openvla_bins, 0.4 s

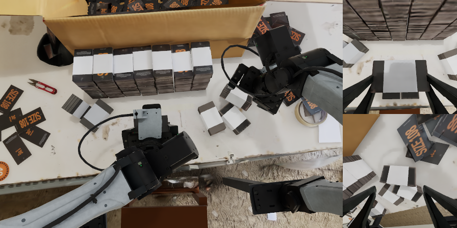R 210 -57 652, -15 11 98, 84 53 7, 97. L -53 41 625, -7 -41 91, 100 -9 3, 89. Camera 707, 0 -22 -97

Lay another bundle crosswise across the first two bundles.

125 127 142 130 128 127 255 129 133 142 127 128 129 196
